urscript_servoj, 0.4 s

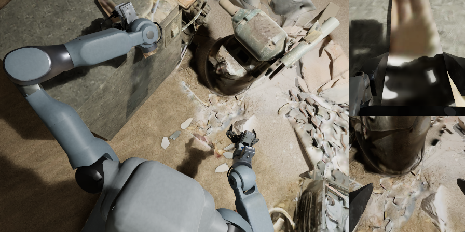R joints -86 38 19 137 59 -31 38, 420 -213 373, 81 12 -57, 15 -99 0, 101. L joints 108 42 -68 -98 -157 -14 -81, 570 476 577, 37 66 -65, 86 -51 -3, 66. Camera 115 6 1428, 20 9 -98, 42 -91 0
servoj([-1.4995, 0.6622, 0.3349, 2.3958, 1.0312, -0.5427, 0.6616]) # right
rq_move(0) # right
servoj([1.8886, 0.7251, -1.1820, -1.7076, -2.7478, -0.2397, -1.4097]) # left
rq_move(90) # left

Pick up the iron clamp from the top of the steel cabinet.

servoj([1.7511, 0.6759, -1.1971, -1.9063, -2.6813, -0.2368, -1.4109]) # left
rq_move(191) # left
